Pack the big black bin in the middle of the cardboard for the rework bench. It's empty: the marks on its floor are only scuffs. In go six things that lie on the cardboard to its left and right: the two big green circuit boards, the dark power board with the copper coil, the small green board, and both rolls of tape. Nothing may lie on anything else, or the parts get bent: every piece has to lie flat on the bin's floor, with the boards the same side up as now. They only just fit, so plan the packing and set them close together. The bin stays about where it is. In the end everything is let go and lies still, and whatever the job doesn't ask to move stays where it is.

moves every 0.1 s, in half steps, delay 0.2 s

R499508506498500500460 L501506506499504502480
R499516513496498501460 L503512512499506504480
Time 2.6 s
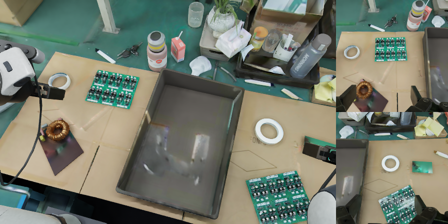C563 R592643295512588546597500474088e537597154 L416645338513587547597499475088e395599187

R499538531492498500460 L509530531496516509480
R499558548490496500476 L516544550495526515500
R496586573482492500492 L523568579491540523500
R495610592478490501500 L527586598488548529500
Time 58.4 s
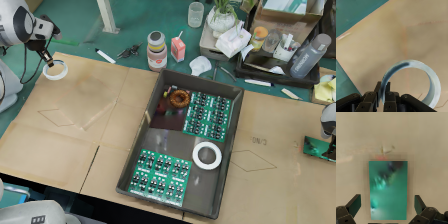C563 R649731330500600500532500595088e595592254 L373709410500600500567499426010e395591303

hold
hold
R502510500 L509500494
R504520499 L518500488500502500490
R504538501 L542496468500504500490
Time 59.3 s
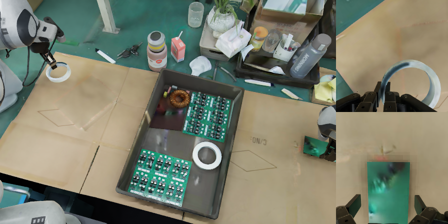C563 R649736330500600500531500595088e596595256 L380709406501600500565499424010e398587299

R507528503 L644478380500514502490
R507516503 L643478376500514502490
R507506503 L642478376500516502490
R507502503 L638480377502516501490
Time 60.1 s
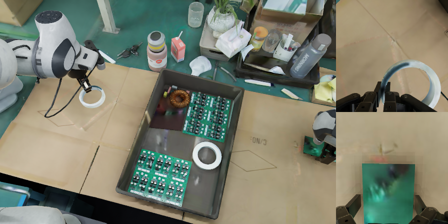C563 R649742330500600500531500595087e598598258 L423706373501600499554498416010e410574275

R504500501498504500460 L638488390502516500490
R504500501498504500460 L639488391504516499490
R504500499498504500460 L639488393504516501490
R504492499 L640488395504516501490
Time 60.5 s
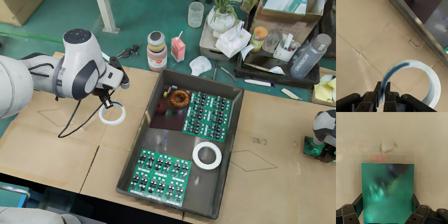C563 R649742330500600500530500595075e598598258 L445706356501600498548498412010e414571264

R504482499 L642488395504516501490
R504460499 L642488397504516499490
R501438498 L643490399504514499490
R491402496 L643490399502514500490
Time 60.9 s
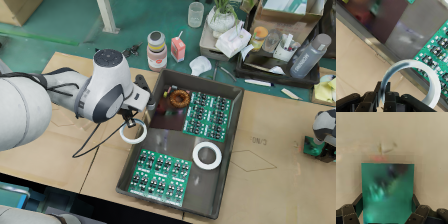C563 R650741330500600501530499595075e598597258 L467706339500600499541499409010e417570256

R478372493 L645490400502516500490
R453356493 L647490400502516500490
R430354490 L654488402502516500490
R418376484 L660488403501516498490
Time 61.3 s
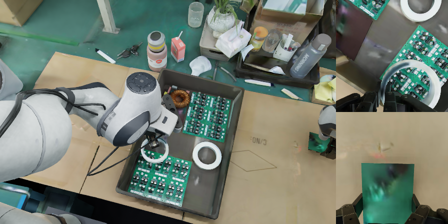C563 R650729332501600500530500595075e594592254 L486707322500600499534500406010e420570252

R415398479 L665492406500516498490
R427428478499504504490 L657510414498516499490
R442450479501506506490 L649526424496516501490
R457470481501506506490 L618562450496512501490
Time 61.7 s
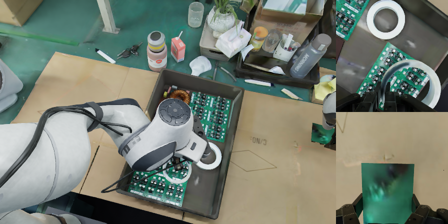C563 R643713332502600500529500596075e587585249 L506705305501600502528502404010e423571252

R467482483501506506490 L592588470494510501490
R472488486499506506490 L571602486494506499490
R473490488499506506490 L560602492494504499490
R475488489501506506490 L556588495496504499490
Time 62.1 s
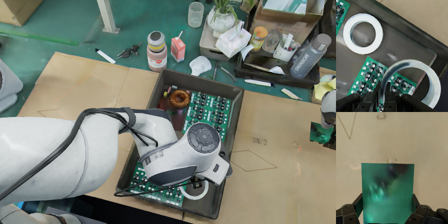C563 R640711331502600500529500596075e584582246 L517713297500600502524502403010e430573261

R475488489501506506490 L556572493
R475488489501506506490 L551556498
R475488489501506506490 L546546502
R475488489501506506490 L539536509
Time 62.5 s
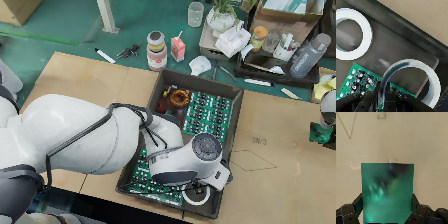C563 R640711331502600499529500596075e584582246 L520725294500600500524500403010e436578272

R477486491501504504490 L536532512
R484486492 L534522513
R488490494 L531516511
R493494497 L531510511
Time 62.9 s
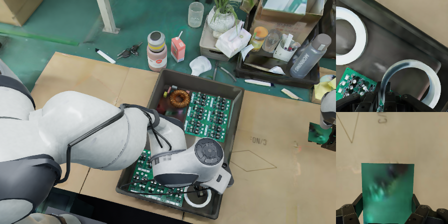C563 R638710330500600500531500595075e584581246 L521729294500600499524499403010e439580275

R496498499 L531508511
L531506511
L531506511
L531508511
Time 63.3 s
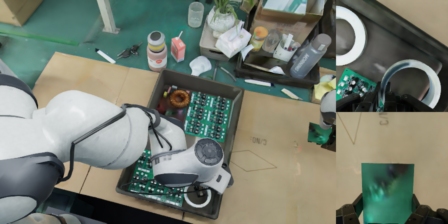C563 R637710330500600500531500595075e583581245 L521730294500600499524499403010e440581276

L531508511
L531508511
L531508511
L531508511
L527508510
L520508506
L509506504
hold
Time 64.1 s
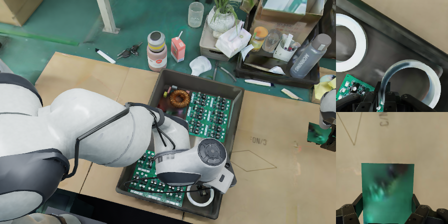C563 R637709330500600500531500595075e583581245 L524731295501600500523500403010e441582278

hold
L499496502
L499494502
L498496500
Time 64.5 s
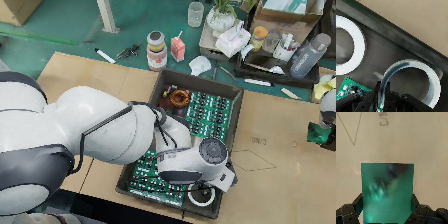C563 R637709330500600500531500595075e583581245 L525731295501600500523499403010e442583279

L498496500
L498496500
L498496500
L498496500
L498496500
L498502500
L498506500
L498518500
L500530500
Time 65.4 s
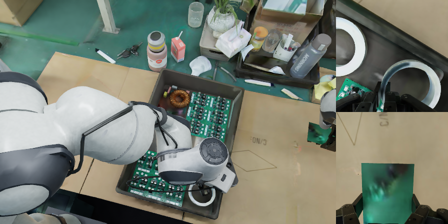C563 R637709330500600500531500595075e583581245 L525731295501600500523500403010e442583279

L501538498
L505544497
L508538498
L508530498
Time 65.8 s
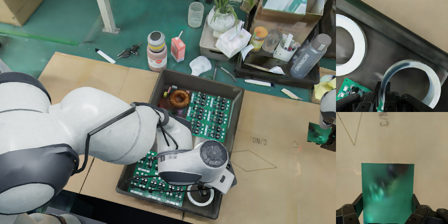C563 R637709330500600500531500595075e583581245 L524735296499600501523501403010e444584280

L508522500
L506516501
L506512501
L504510499
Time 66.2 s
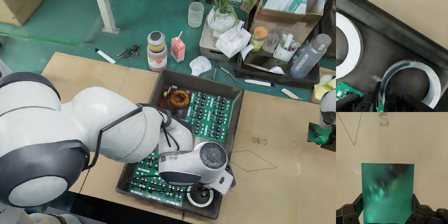C563 R637709330500600500531500595075e583581245 L525738295499600501523501403010e446586282

L504508499
L504508499
L504508499
L506506499
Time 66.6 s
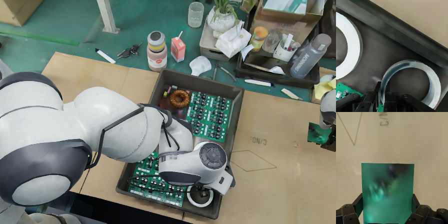C563 R637709330500600500531500595075e583581245 L525739296499600501523501403010e446587282

L506506499497500497516
L506504499497500497516
L504504499497500497516
L503504497498500499507
L501494498
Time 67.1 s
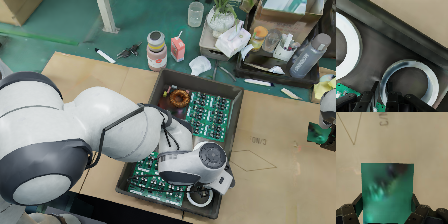C563 R637709330500600500531500595075e583581245 L525739296500600501523501403026e446587282

L501484498
L500466498
L497448497
L488414501
L477386505
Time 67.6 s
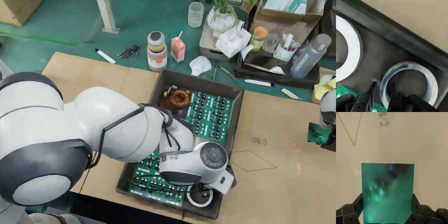C563 R637709330500600500531500595075e583581245 L527738296501600501523500403026e445586282

R490500500 L471348509
R478498501 L467324508
R447496502 L436328515502498501500
R418492501 L409342523502494501500
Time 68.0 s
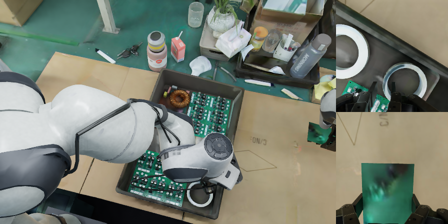C563 R637709330500600500531500595075e582580245 L528722297501600498524498403026e438580274

R376488496 L362384543502490501540
R342484492500500500490 L328420557502486501540
R318480487 L308448568502482501540
R309478483 L301462571502480501540
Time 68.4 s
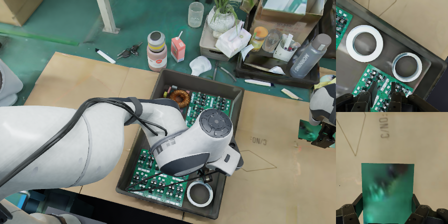C563 R623709333499600499530501595075e578579244 L517701303501600499528499404039e426572257

R309480481501498498490 L304466568500480500536
R314484480 L309464563500480498524
R319490483 L315462560499480496511
R322496484 L318462557499480496500
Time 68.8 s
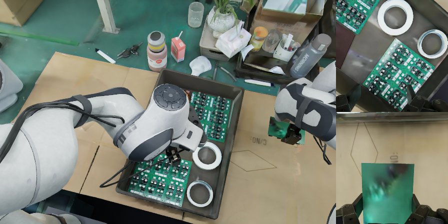C563 R594706334498600498528502596075e568575240 L491697316499600500538501407087e417570244

R322500486505500497490 L322462554499480496500
R323502490505500497490 L326462553499482494500
R325504492505500497490 L329464552499482496500
R326504494 L330466554500484498500
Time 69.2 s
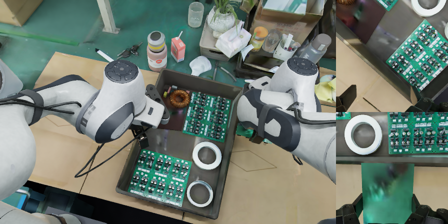C563 R566705334499600498527502596075e560573237 L465692328499600500548501412088e411570236

R328504495505500497490 L345470549500486500500
R329506497 L360472541500488500500
R330506501505498497490 L386476531500492500500
R330508509 L407476524500494500500
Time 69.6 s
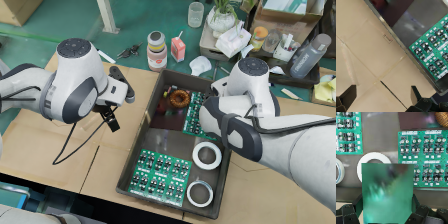C563 R538705333499600498527502596075e555573237 L442688338500600500557500418088e409571233

R342518517503496497490 L435478513
R351528523 L454480507
R392562523 L473486498
R429590523 L482488494
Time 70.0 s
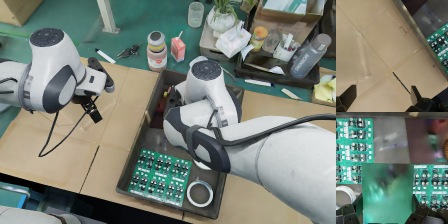C563 R512705332500600500525500597075e551574240 L431686343500600501561501421088e409571234

R466606522 L488490491
R487612522 L488492491
R495600522 L488492491
R494586520 L488492491
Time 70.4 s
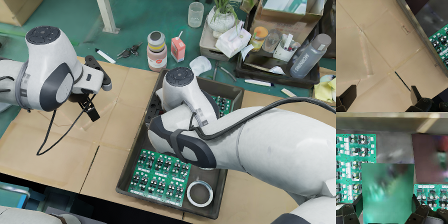C563 R504716332500600498525502597075e551579250 L431686343499600501561501421088e409571234

R490566519 L488492491
R490552517506498501490 L488492491
R489540515506498501490 L490492492
R489532515506498501490 L492492494
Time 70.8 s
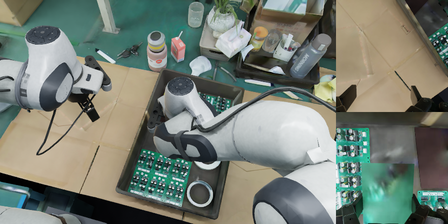C563 R505727333500600497525503597075e551583258 L430686343499600500560500420088e409571233

R491522512506498501490 L497492495
R491516512506498501490 L501494496
R491510512506498501490 L503498495
R491508512506498499490 L503500497
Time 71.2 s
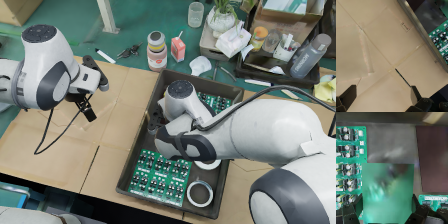C563 R505730333500600497525503597075e551585261 L429685343499600500559500420088e409571233

R491508512506498499490 L503502497
R490508511 L503502497
R492508510 L503502497
R492510510 L503502497
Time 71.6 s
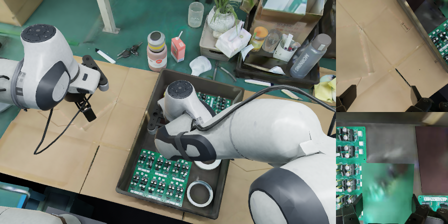C563 R504730333500600498525502597075e551585261 L429685343499600500559500419088e409571232

R494510510 L503502497
R494510510 L503502497
R492510508 L503502497
R492510508 L503502497
R492508508 L503502497
R492508510 L503502497
R494508510 L503502497
R494508510 L503502497
R494510508 L503502497
R494510508 L503500497
R492510508 L504500499
R492510508 L504498499
R492508508 L504498501
R494508508 L504500501
R494508510 L504500501
R494508510 L504500501
R494508510 L504500501
R494508510 L504500501
R494508508
R492508508
R491508504
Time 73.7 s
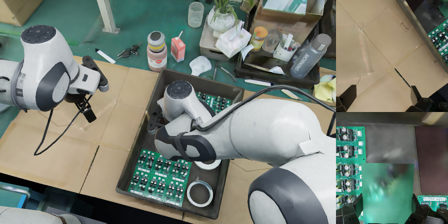C563 R504730334501600499525501597075e551585261 L429685342499600500559500420088e409571232

R493506504
R493504504
R493502504
R493502504
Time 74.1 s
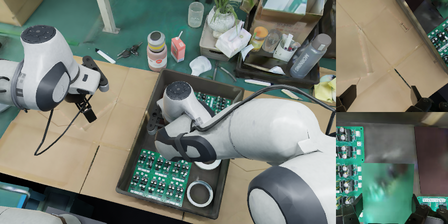C563 R504731334501600499524501597075e551586261 L429685342500600500560500420088e409571232

R495502503
R496502501
hold
hold
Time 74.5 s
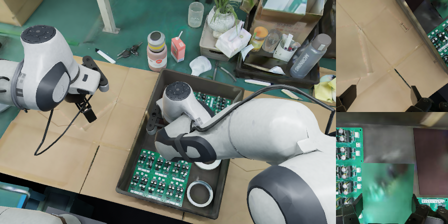C563 R504731335500600500524500597075e551586262 L429685342500600500559500420088e409571232

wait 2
R498504500
R500510502
R500520502
R501530504
R503536503
R503540505
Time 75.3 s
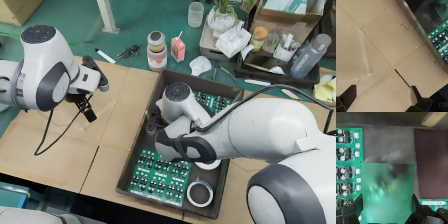C563 R503733334500600500524500597075e551587263 L429685342500600500559500420088e409571232

R503534505
R503526503
R503516503
R503510503
